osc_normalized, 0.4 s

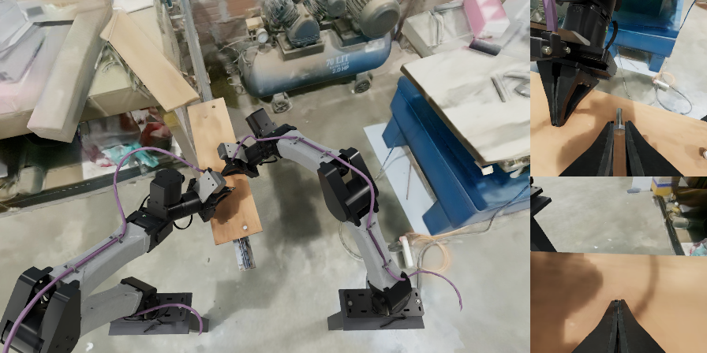R 363 110 814, -24 83 -51, 96 29 1, 0. L 276 100 865, 50 -73 -47, -83 -56 -1, 9. Camera -90 -15 1625, 47 1 -88, -2 -100 -2

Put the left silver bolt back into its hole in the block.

[0.000, 0.000, 0.000, 0.000, 0.000, 0.000, 1.00, -0.127, -0.020, 0.051, 0.372, 0.259, -0.005, 1.00]
